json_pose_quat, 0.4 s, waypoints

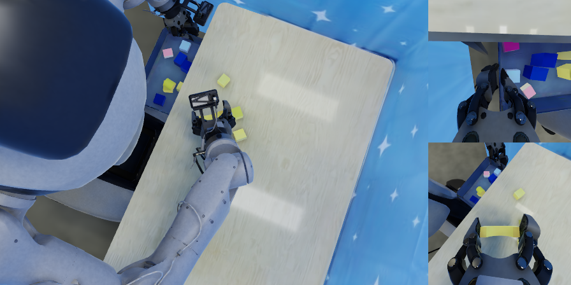R 198 168 95, -46 61 -64, 80 60 -1, 84. L 30 404 -64, 53 -12 -84, 0 -99 14, 2. Camera 308 -59 1103, -6 15 -99, 92 39 0
{"right": {"position": [0.198, 0.168, 0.095], "rotation": [0.381, -0.407, -0.809, -0.187], "gripper": 0.084}, "left": {"position": [0.030, 0.404, -0.064], "rotation": [0.067, 0.960, 0.018, 0.273], "gripper": 0.002}}

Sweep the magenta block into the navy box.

{"right": {"position": [0.264, 0.150, 0.097], "rotation": [0.377, -0.417, -0.804, -0.195], "gripper": 0.044}, "left": {"position": [0.029, 0.411, -0.063], "rotation": [0.067, 0.960, 0.017, 0.273], "gripper": 0.000}}
